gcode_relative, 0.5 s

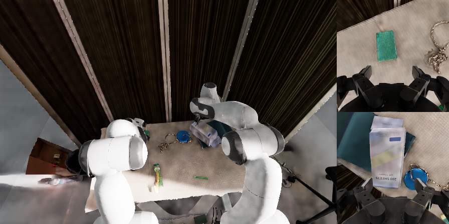R 669 -166 181, 2 3 -100, -70 71 1, 85. L 580 273 106, 33 -9 -94, -35 -94 -3, 85. Camera -104 66 1131, 67 0 -74, -2 -100 -2

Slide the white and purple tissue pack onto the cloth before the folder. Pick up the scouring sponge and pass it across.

T1 G91 G1 X15.8 Y3.6 Z-6.4 A-0.1 B-0.2 C-2.2 S84.9
T2 G91 G1 X11.9 Y1.5 Z-9.9 A-0.6 B-0.6 C3.2 S85.0
